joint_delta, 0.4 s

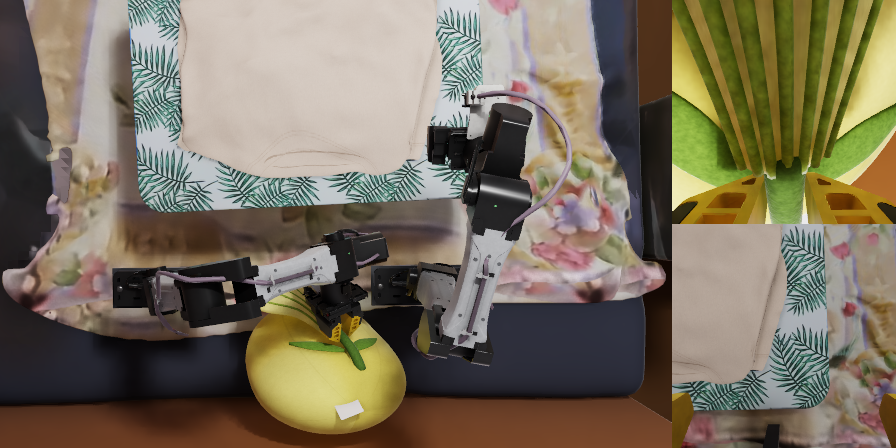R joints -12 77 98 -83 -5 -11, 278 -300 582, 47 0 -88, 2 -100 0, 94. L joints -79 116 71 -55 64 -106, -83 -91 355, -89 -10 -44, 30 -86 -41, 17. Camera 155 -63 1782, -2 -1 -100, -1 -100 1

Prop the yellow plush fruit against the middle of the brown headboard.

L501504503501499503483
